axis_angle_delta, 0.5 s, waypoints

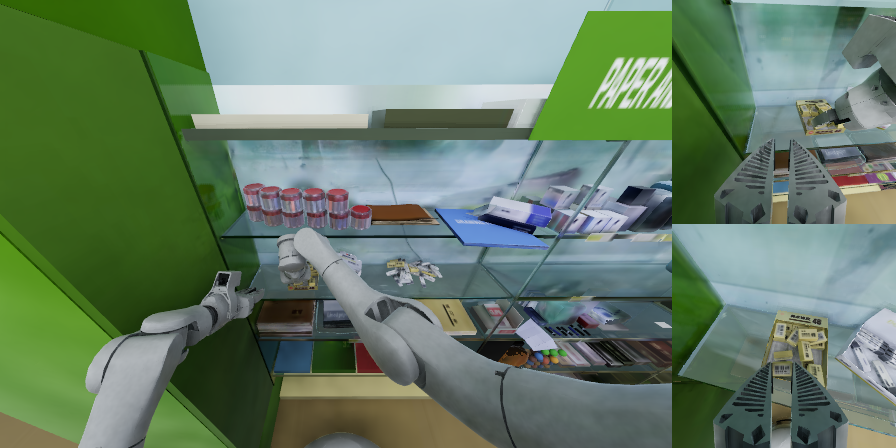R 619 182 46, 51 12 -85, 23 -97 0, 34. L 521 302 98, 81 -8 -59, -10 -99 0, 25. Base. Camera 58 25 638, 87 0 -50, -1 -100 0

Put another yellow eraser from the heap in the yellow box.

right position: 0.4 -0.1 -0.5; rotation: -0.20 0.93 -0.31 0.8; gripper: 4.9
left position: 0.0 0.0 0.0; rotation: 0.34 0.43 0.83 0.2; gripper: 2.5
base: 0.0 0.0 0.0
